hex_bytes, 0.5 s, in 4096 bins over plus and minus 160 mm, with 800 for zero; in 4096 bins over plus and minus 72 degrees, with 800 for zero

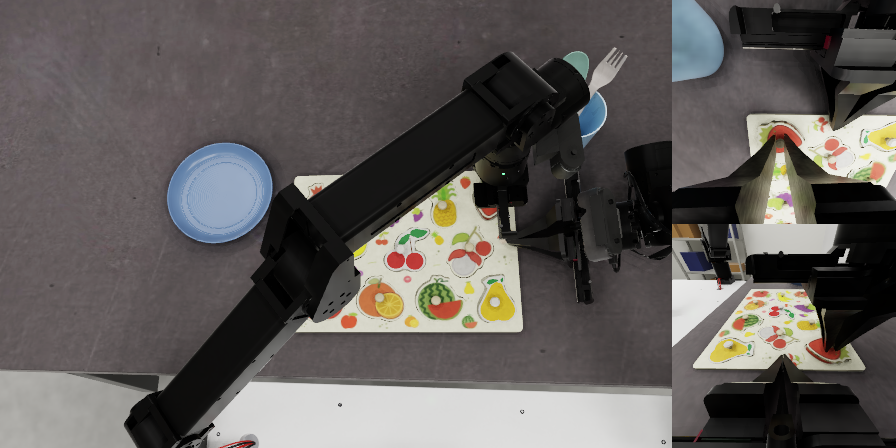R 123 829 264, -93 37 2, 2 0 100, 0. L 98 814 327, 2 100 1, 0 1 -100, 11. Camera 842, -12 93 34, 99 13 0

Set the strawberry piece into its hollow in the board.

7FF8077FE7FE8017FBFFF7F5804809800800800FFF
